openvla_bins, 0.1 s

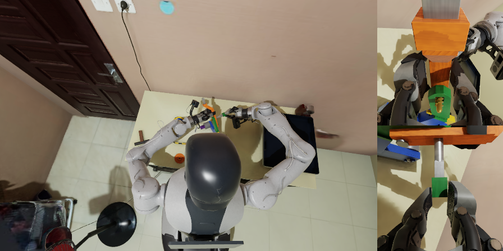R 252 -76 1168, -85 3 53, -28 -87 -41, 20. L 160 -87 1146, 90 -40 15, 29 31 -90, 27. Camera 1227, -1 -34 -94

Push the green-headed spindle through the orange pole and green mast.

127 128 128 128 128 128 0 128 128 128 128 128 128 0
